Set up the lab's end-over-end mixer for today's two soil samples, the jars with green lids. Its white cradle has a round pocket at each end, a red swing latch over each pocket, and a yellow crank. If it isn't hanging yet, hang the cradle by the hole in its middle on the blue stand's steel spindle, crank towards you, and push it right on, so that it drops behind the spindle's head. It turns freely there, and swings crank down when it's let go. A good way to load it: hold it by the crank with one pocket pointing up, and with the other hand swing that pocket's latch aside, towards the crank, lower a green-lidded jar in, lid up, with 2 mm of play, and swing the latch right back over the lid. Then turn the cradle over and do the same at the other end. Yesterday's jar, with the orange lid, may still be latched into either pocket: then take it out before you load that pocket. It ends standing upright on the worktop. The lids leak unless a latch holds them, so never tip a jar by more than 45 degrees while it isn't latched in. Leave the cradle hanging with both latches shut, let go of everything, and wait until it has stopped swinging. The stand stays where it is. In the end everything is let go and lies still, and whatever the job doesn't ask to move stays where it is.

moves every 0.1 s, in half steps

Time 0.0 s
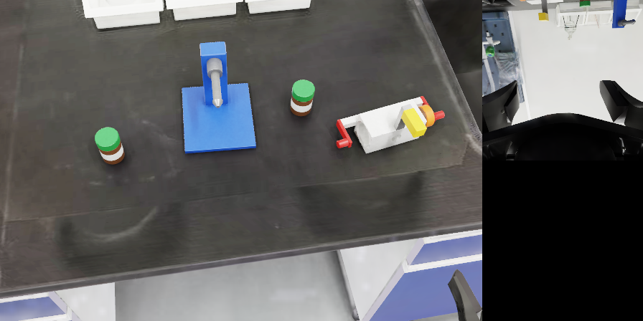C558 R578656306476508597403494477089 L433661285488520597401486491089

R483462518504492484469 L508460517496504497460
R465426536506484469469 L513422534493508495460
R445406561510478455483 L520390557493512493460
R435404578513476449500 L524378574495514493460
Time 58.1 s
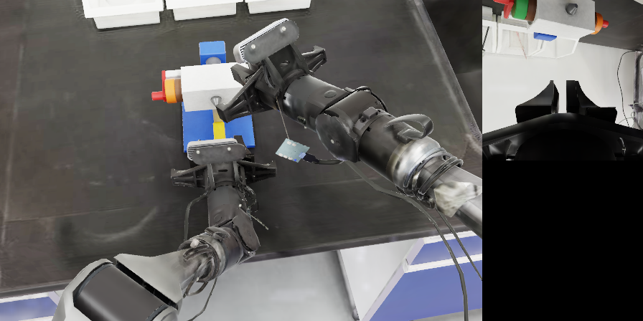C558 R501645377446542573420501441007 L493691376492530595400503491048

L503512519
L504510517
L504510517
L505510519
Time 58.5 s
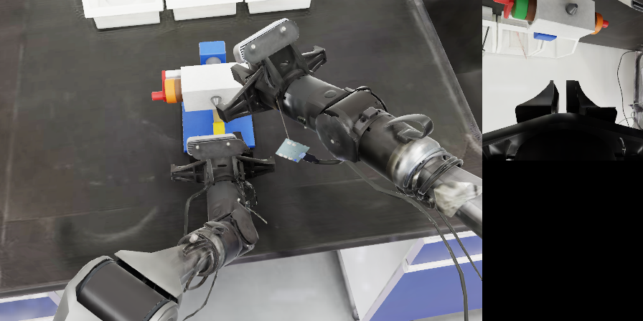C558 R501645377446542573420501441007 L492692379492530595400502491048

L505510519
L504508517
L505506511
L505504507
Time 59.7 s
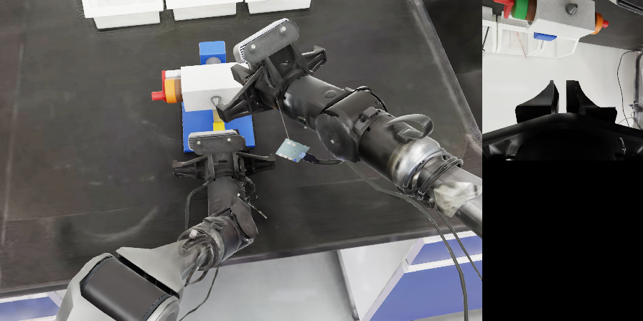C558 R501645377446542573420501441007 L493694381494531595400503493034

L500498500500500500495
L498498500500500500495
L500498500500500500495
L500500500500500500495
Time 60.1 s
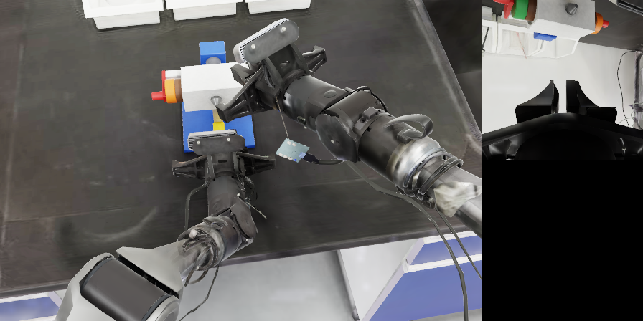C558 R501645377446542573420501441007 L493694381494531595400503492027

L500498500500500500495
L500498500500500500495
L500500500500500500495
L500500500500500500495
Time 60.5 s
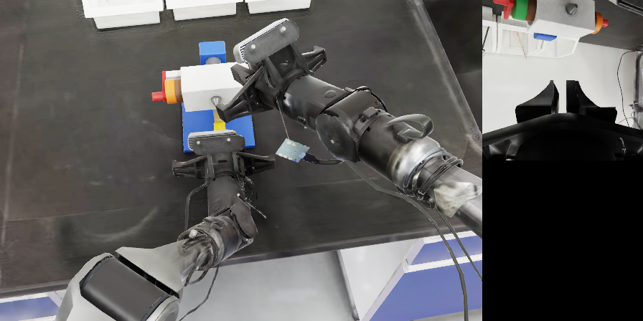C558 R501645377446542573420501441007 L493694381494531595400503492020

L500498500500500500495
L500500500500500500495
L500500500500500500495
L500500500500500500508
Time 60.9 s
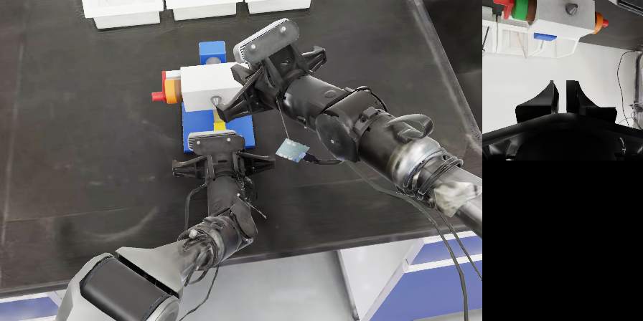C558 R501645377446542573420501441007 L493694381494531595400503492020

hold
hold
hold
R488506513 L492500497498498512500
R479514523500498502500 L487500494497498524500
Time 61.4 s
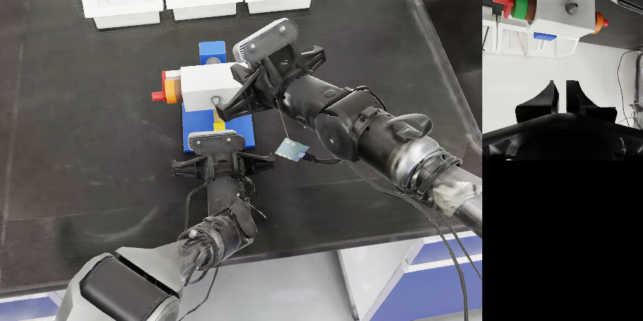C558 R501645377446541573420501441007 L492694381493531595400500492020

R481514522 L473496494500498544500
R488510513 L460494495502496559500
R495500507 L454488494503498569500
R499494506 L452484493504498573500
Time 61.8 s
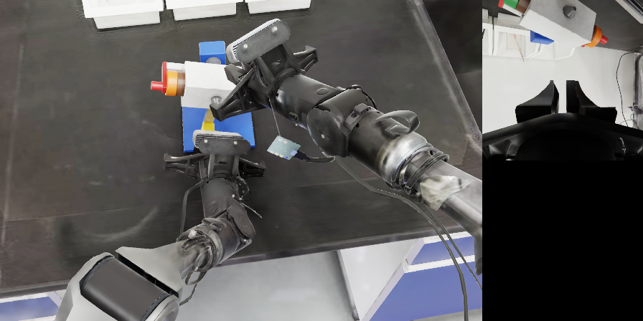C558 R499648379445542573420500440007 L486693381485528595405471493020

R499494506 L455478492506498575500
R499496506 L457474492506500575500
R499496504 L461470493508502576500
L465468493510506576500
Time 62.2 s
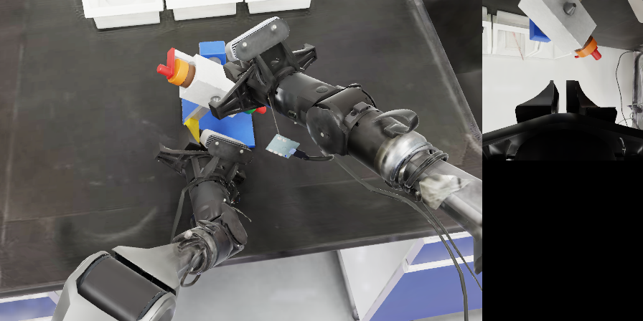C558 R498647379445541573420500440007 L480689380478519596421439494020

L469464492514514577500
L473460492516518577500
L479458491512520574500
L481458491508516574500
